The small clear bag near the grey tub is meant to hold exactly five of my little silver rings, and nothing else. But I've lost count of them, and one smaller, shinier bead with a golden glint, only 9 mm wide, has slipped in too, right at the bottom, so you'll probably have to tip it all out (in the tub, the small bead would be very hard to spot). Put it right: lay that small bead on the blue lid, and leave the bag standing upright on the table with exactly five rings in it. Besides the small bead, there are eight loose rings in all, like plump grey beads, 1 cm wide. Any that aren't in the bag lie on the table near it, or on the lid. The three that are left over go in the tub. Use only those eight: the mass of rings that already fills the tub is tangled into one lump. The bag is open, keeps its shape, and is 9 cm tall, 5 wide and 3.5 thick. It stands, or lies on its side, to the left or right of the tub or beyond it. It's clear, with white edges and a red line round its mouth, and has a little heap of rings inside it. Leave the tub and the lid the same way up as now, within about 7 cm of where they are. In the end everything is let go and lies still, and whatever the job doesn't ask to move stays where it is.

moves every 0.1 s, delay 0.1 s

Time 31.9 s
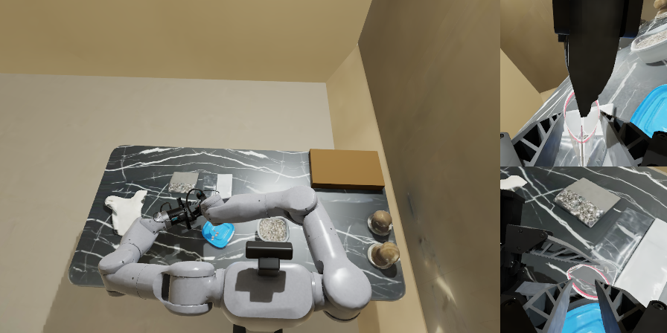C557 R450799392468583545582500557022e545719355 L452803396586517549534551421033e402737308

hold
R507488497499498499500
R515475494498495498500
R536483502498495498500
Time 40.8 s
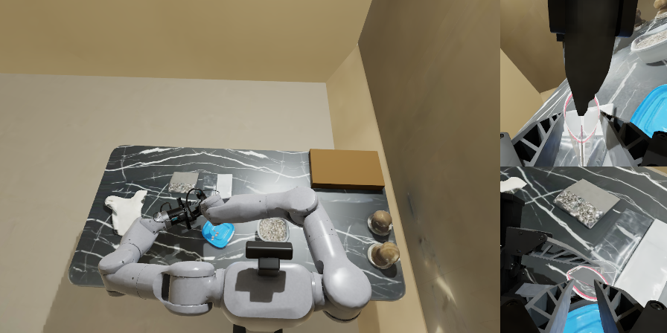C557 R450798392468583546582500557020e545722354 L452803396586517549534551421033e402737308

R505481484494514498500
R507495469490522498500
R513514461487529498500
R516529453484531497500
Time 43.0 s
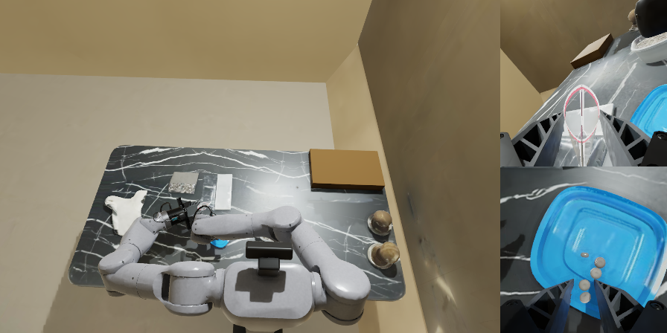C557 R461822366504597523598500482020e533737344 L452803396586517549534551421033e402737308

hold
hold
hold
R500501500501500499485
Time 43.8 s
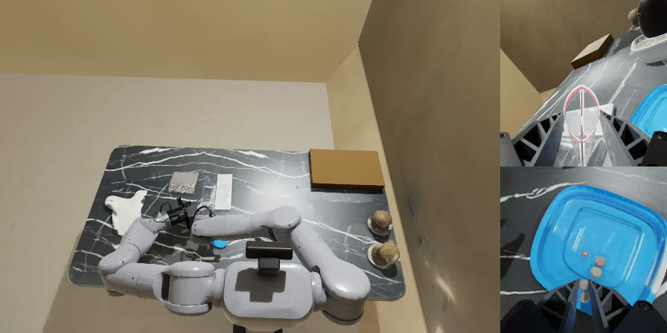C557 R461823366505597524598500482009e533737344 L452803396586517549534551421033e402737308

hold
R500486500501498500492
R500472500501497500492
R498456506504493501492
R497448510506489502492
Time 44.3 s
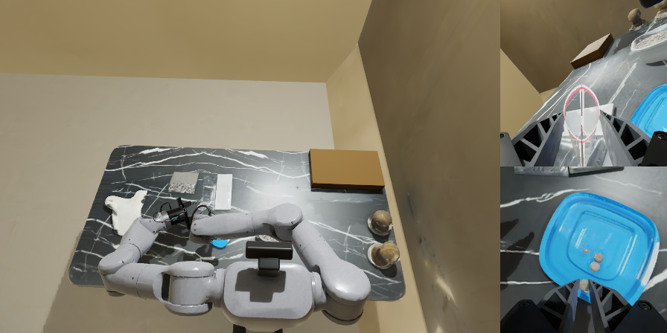C557 R460815365504597525599500486009e534733347 L452803396586517549534551421033e402737308

R490454524510479503492e511462518
R486465537513472503492e511463516
R487472545516470502492
R486475544516470503492
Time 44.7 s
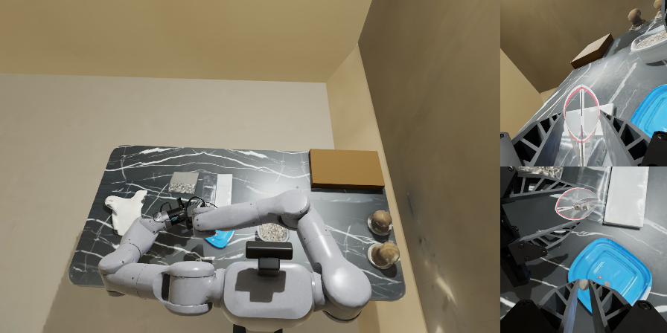C557 R455799375489592538598504520009e539721353 L452803396586517549534551421033e402737308

R489484538513474503492
R492492535511478502492
R497507524507487500492
R501518516504495500492
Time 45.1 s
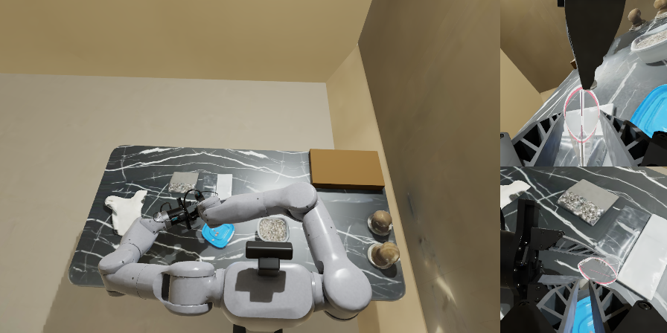C557 R450794389470584546584501554009e544715355 L452803396586517549534551421033e402737308

R501515506e500511498
R500506500e501508499
hold
R501500502
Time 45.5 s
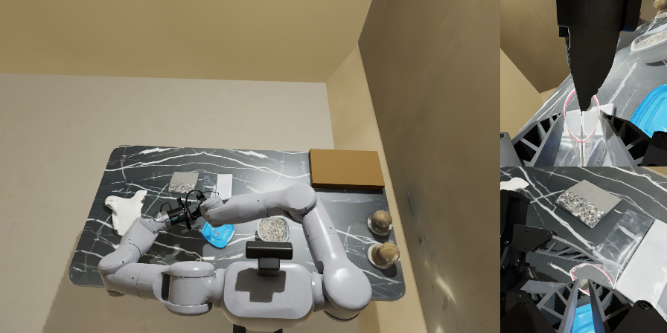C557 R449798391468583546582500557009e544717355 L452803396586517549534551421033e402737308

R502500503
R502500502
hold
hold
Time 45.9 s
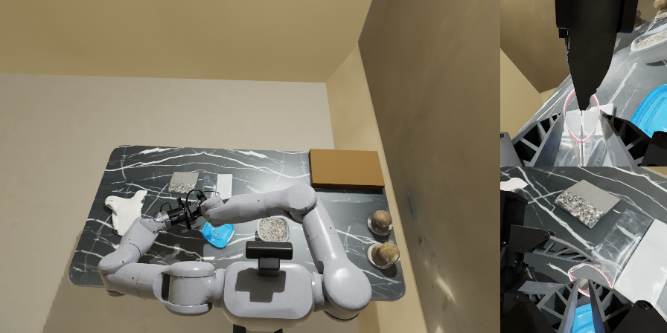C557 R450798391468583546582500557009e544717355 L452803396586517549534551421033e402737308

hold
R500500501500500499514
R500500501500500500513
R499499500500500500509
R499499498
R499500499
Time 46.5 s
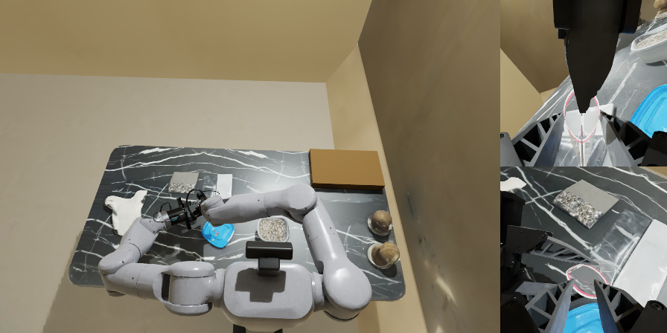C557 R450798392469583547582499557020e544717355 L452803396586517549534551421033e402737308

hold
R502490493497505499500
R504481487494510498500
R509492475490517498500
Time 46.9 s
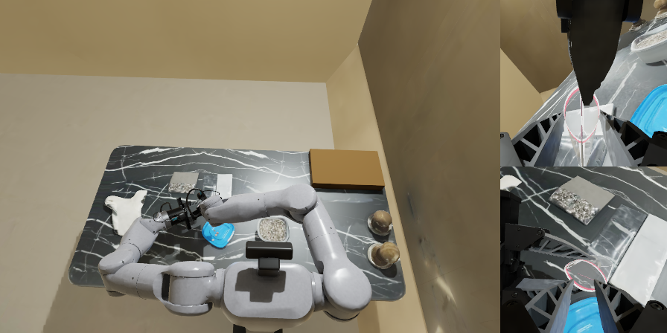C557 R452796390473585546586500552020e544718355 L452803396586517549534551421033e402737308

R517511466487523497500
R521525458485524496500
R521528457485524495500
R516531464487520496500
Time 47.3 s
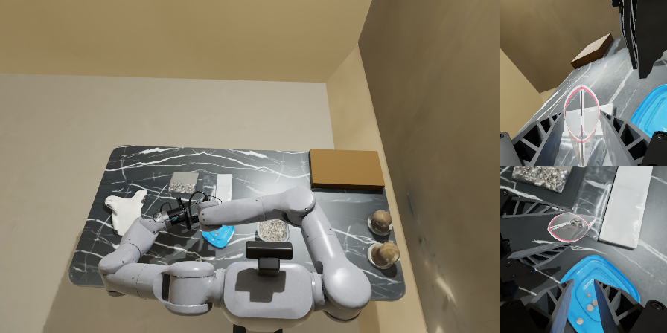C557 R460801378491593536598502520020e542722354 L452803396586517549534551421033e402737308

R511532472490516497500
R507533484494510498500
R502534492496504499500
R500529496e493507494
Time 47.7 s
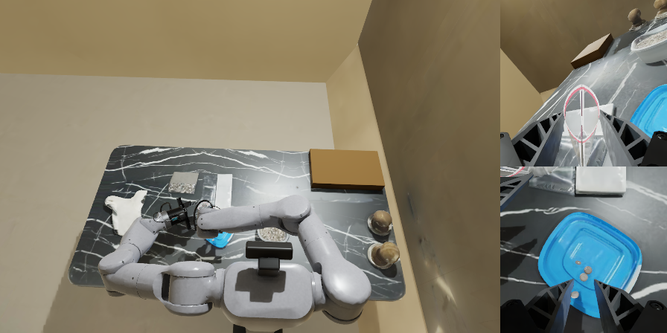C557 R464813369501597525600500500020e540729351 L452803396586517549534551421033e402737308

R499522497e494504496
R499514499
R499511499
R499507498
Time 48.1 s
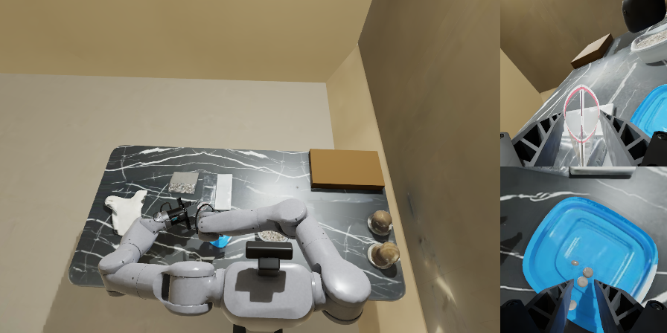C557 R465821369501597524600499499020e538732349 L452803396586517549534551421033e402737308

R498503499
R498500499
R498500499
R498500499
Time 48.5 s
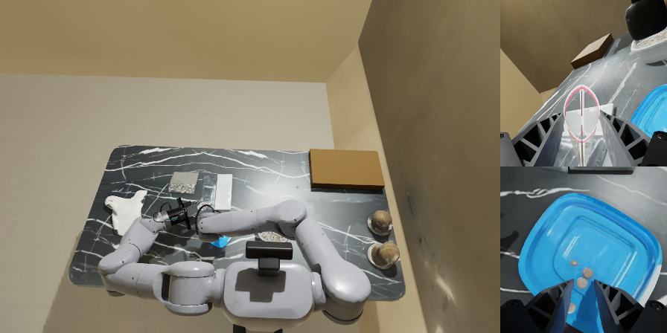C557 R465823368501597524600499499020e538733348 L452803396586517549534551421033e402737308

hold
hold
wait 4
R500500500500500500485
R500500500500500500485
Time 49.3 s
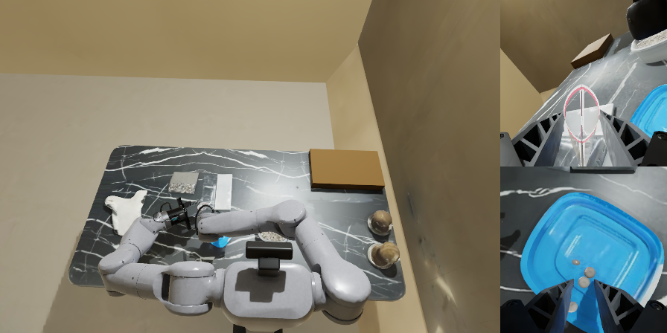C557 R464823368501597524600499499016e537733348 L452803396586517549534551421033e402737308

R500500500500500500494
hold
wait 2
R500483500501498501500
R500467500502497501500
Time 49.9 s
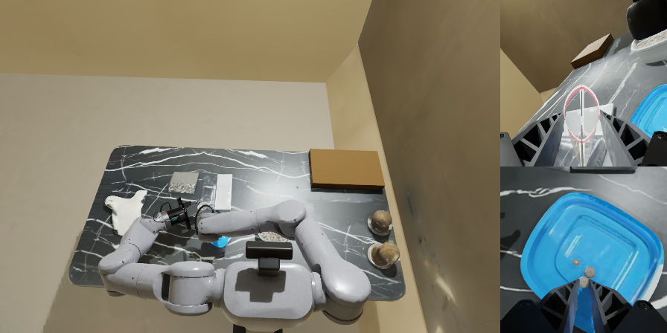C557 R464822368501597524600500500009e538732349 L452803396586517549534551421033e402737308

R496451510506492502500
R492444517508487503500
R482451533513477504500
R474462547518470506500
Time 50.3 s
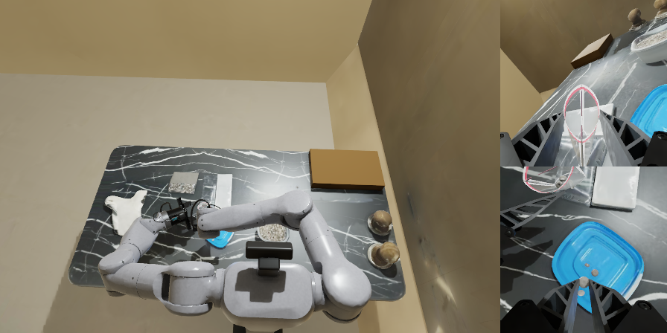C557 R460804371492595532598502517009e541723353 L452803396586517549534551421033e402737308

R476474548518472506500
R480481544515476504500
R490501531509485502500
R498516520505494501500
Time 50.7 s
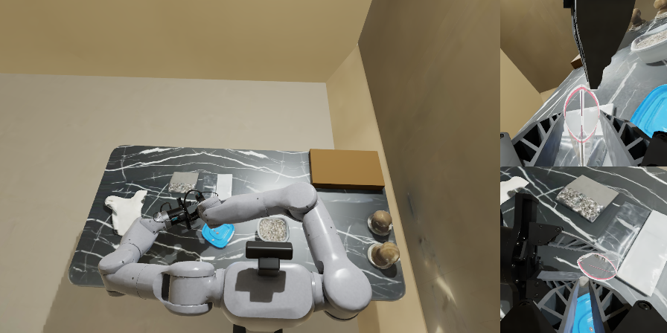C557 R450794388470584545584501554009e544715355 L452803396586517549534551421033e402737308

R502516508
R501506502
hold
hold
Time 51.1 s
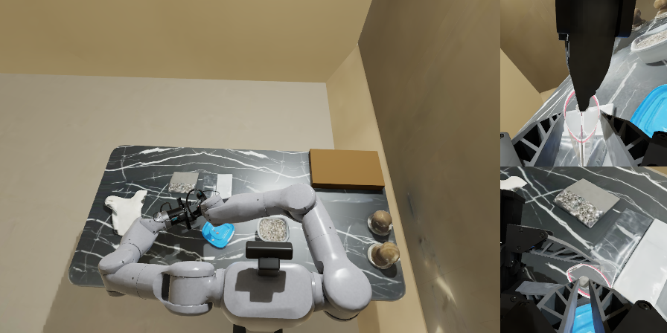C557 R450798392468583546582500557009e543716355 L452803396586517549534551421033e402737308

hold
R500499500500500500515
R500499500500500500515
R500500500500500500510
hold
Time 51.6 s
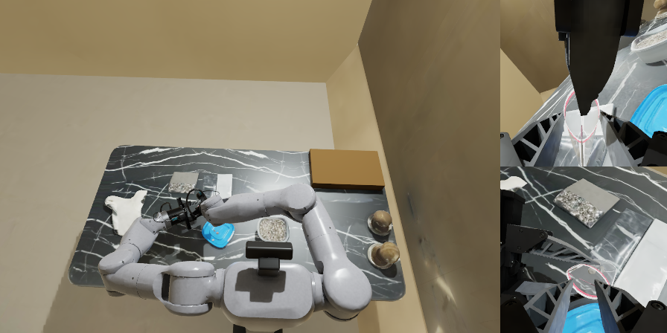C557 R450798392468583546582500557022e543716355 L452803396586517549534551421033e402737308

hold
hold
hold
R505491491496506498500
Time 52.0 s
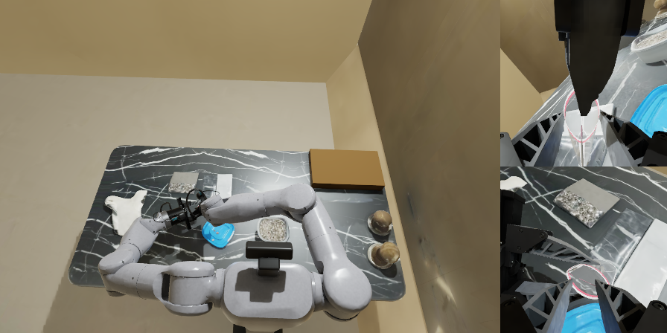C557 R450798392468583546582500557022e543716355 L452803396586517549534551421033e402737308

R511482481491512497500
R519498469487517495500
R530521464484522493500
R531536462484521493500
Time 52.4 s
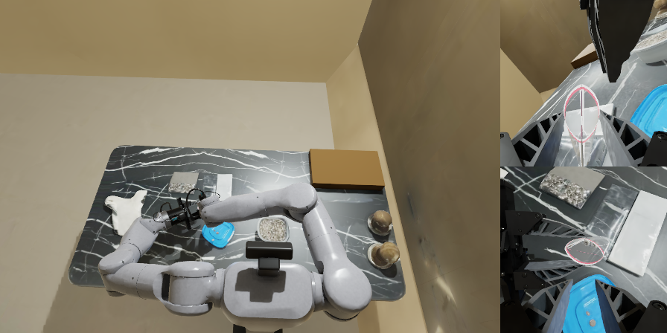C557 R457797383482591539592501539022e543716355 L452803396586517549534551421033e402737308

R526538465485518494500
R516540479490512496500
R508541492495506498500
R503532496
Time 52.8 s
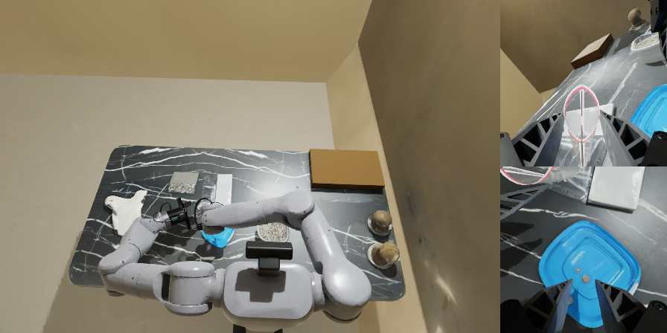C557 R465812372495597525598500518022e543725353 L452803396586517549534551421033e402737308

R501523497
R500516498
R501513499
R501507499
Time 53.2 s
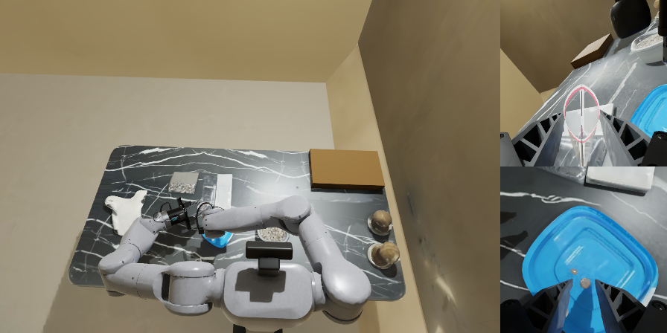C557 R465821371496597524599500516022e541730351 L452803396586517549534551421033e402737308

R500502499e501506498
hold
hold
R503501501
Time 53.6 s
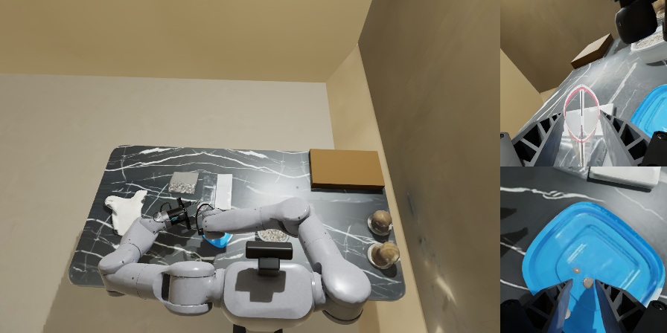C557 R464822371496597524599500517022e541732350 L452803396586517549534551421033e402737308

R503501502
R502501501
hold
hold
R501500501500500500483 L492500496492497500490
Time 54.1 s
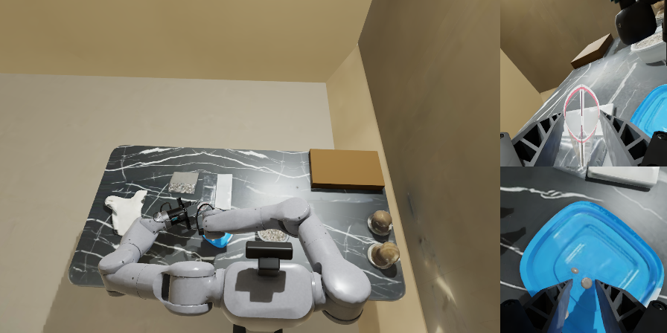C557 R465822371496597524599500517022e541732350 L452803396586517549534551421033e401736307

R501500501500500500483 L484501491484495499490
R502483501501500500492 L474502482476494499490
R502466501 L468502478471493498490
R522464504 L464501476472493499490
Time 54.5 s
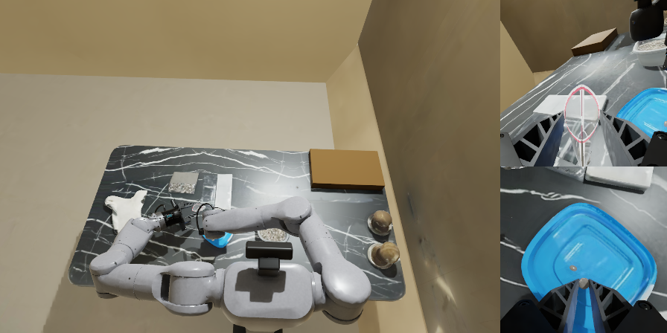C557 R465819370496597524599500517009e544730351 L444803392582529549542527414033e398730305

R543470507 L463502477474493499490
R561482510 L475507484483496499490
R566488511502501500500 L485512491491498500490
R569493511e563477504 L495515496496499500490
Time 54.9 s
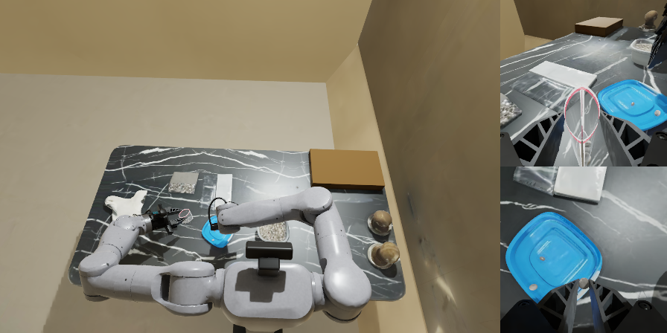C557 R482808371495597525598500518009e560723356 L432805385578543544549500413033e395723302

R568494509e561476498 L499515499
R568492510 L501509499
R568492510501501500500 L500504498
R562497509
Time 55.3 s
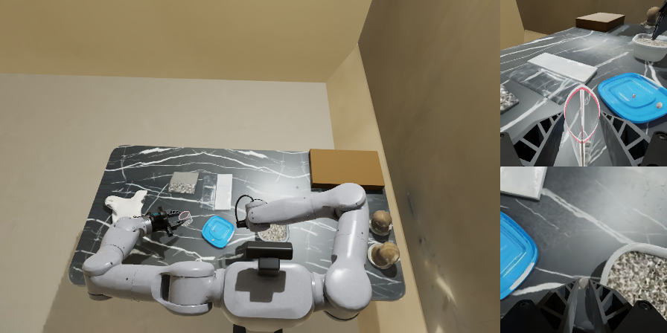C557 R508806373495596526598500518009e584716354 L431809385578544544550499413033e396725303

R557502507501502500500
R535513504
R517523502
R505517498
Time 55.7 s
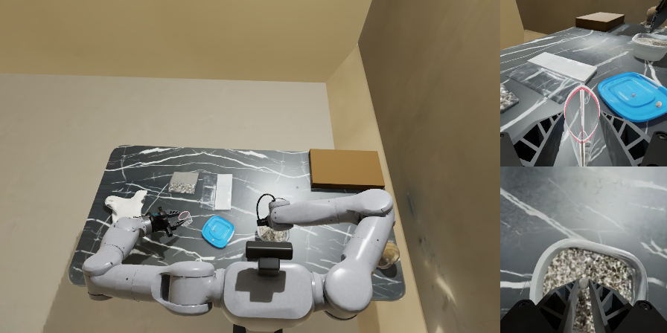C557 R525808376495596528599500517009e599713347 L431809384578544544550499413033e396725303

R502507497
hold
hold
R499500500500500500514 L501500500500500500526
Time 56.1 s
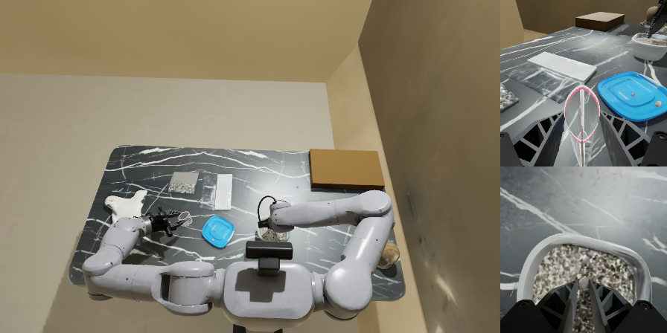C557 R526811375496596527599500516009e599714347 L431809384578545544550498413033e396725303

R499500500500500500514 L501500500500500500526
R499500499500500500510 L500500500500500500518
hold
hold
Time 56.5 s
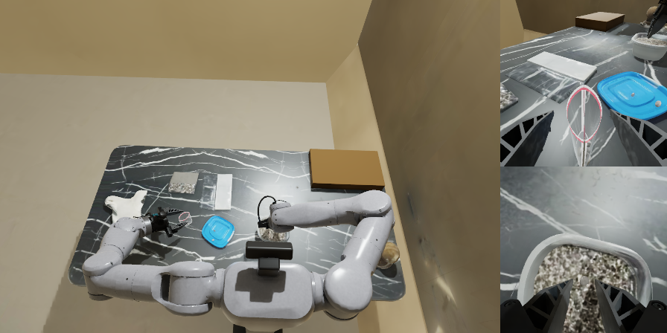C557 R526811375496596527599500516022e599714347 L431809384578545544550498413058e396725303

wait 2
R504487505500504500500 L489492494
R507475511500508500500 L478484487
R517482534501511501500 L464472489498500504500
R527496549500512501500 L458463494496500508500
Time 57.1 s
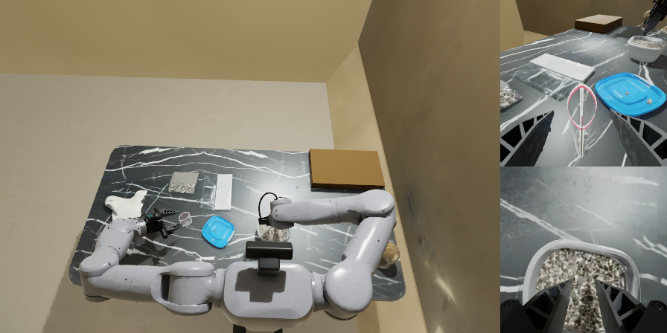C557 R528806378497596527600500510022e600712346 L425805381578545543549497413058e395721301

R535505556500514500500 L460453508496500512500
R533507556500514500500 L465450518494501515500
R532508554499513500500 L473454521496501513500
R531509553499512500500 L478459520498500510500
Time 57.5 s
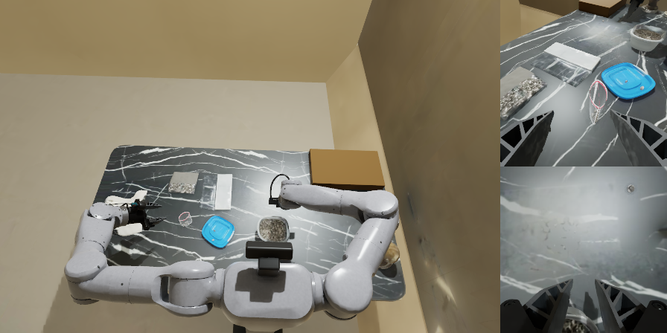C557 R541808399502597526600500492022e601712346 L410790383569562537549498413058e393710299

R531509553500512500500 L489477511499500505500
R530509553500513500500 L496489507
R528511551500512500500 L499498501
R526512549500511500500
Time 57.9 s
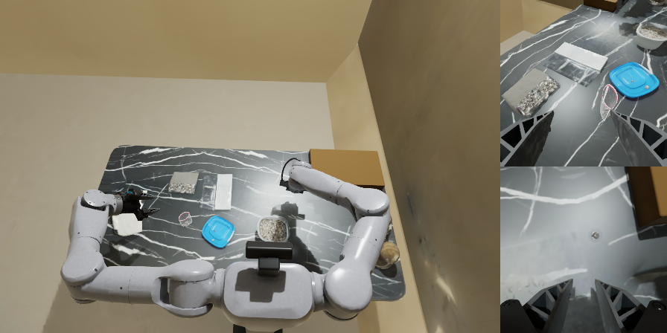C557 R555812419506597524597500475022e595715349 L406782387565567536549500413058e393708298

R516521530499508500500
R506528515500506500500
R499521502
R500508499
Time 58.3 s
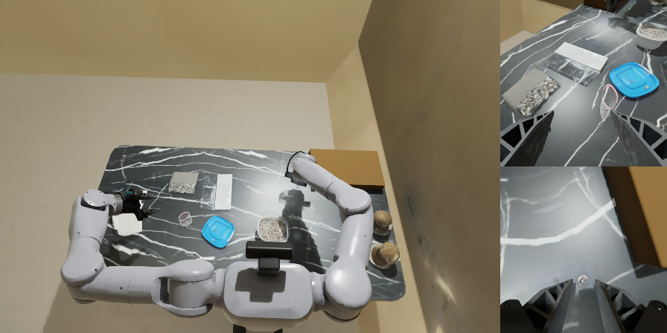C557 R561820430508597523594500465022e586721352 L406782387565567536549500413058e393708298

hold
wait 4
R500504501
R498509500
R497511498
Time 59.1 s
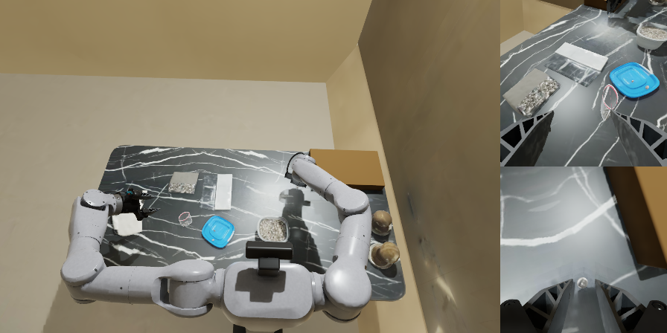C557 R561821431509597523593500464022e585723352 L406782387565567536549500413058e393708298

R498510498
R499506499
R499503499
R498501499
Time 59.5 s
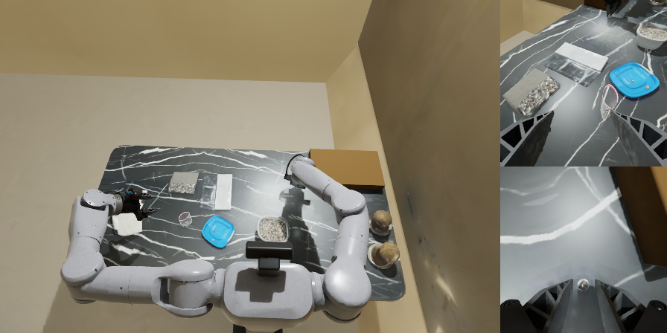C557 R561824430509597523593500464022e584724352 L406782387565567536549500413058e393708298

hold
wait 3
R499501499499499500483
R500501499499499500483
R500500500500500500492
